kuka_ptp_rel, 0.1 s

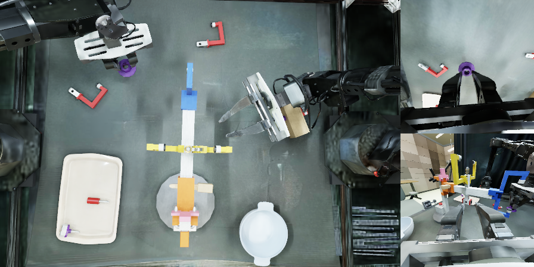R joints -39 16 55 -64 -89 15, 47 -87 156, -45 89 11, 89 45 4, 27. L joints 35 13 13 -1 64 -72, 204 149 73, -3 3 -100, 28 -96 -3, 23. Camera -3 -2 699, 7 -5 -100, 0 -100 5

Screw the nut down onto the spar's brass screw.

R: GRIP(27.6)
L: PTP_REL {A1 -0.12, A2 0.29, A3 -3.11, A4 -0.03, A5 2.72, A6 -1.75}
L: GRIP(0.0)
